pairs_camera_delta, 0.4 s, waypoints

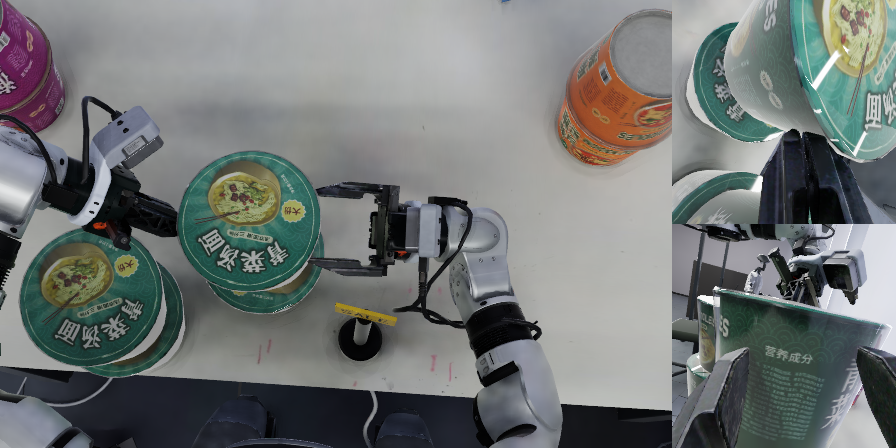R -17 3 807, -95 -5 -30, 6 -100 0, 59. L -153 1 809, 75 31 59, 44 43 -79, 0. Camera 993, 0 -27 -96

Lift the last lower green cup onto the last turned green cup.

R: position x=-11 y=+15 z=+21 rotation rx=-2.1 ry=+2.2 rz=-1.4 grip=-1 | L: position x=+12 y=+7 z=+6 rotation rx=-0.1 ry=-1.9 rz=+6.0
